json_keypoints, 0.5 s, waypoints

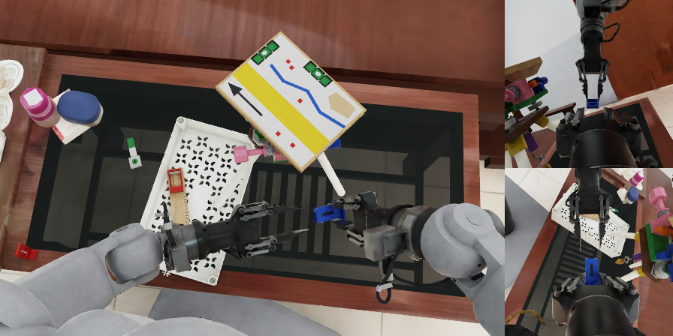R 376 -43 201, 10 53 -84, 74 53 42, 25. L 337 5 207, 62 -78 -12, -74 -53 -41, 40. Camera 120 -5 1193, 26 12 -96, 43 -90 0
{"right": {"points": [364.6, -106.9, 302.5, 359.2, -55.4, 191.9, 392.9, -31.4, 210.8]}, "left": {"points": [262.7, 98.6, 220.5, 314.5, -10.6, 194.3, 358.9, 21.0, 218.8]}}

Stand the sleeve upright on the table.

{"right": {"points": [364.4, -106.9, 302.5, 368.5, -48.7, 197.1, 383.3, -38.1, 205.4]}, "left": {"points": [282.2, 72.9, 218.0, 334.5, -36.1, 192.6, 377.9, -5.3, 216.5]}}
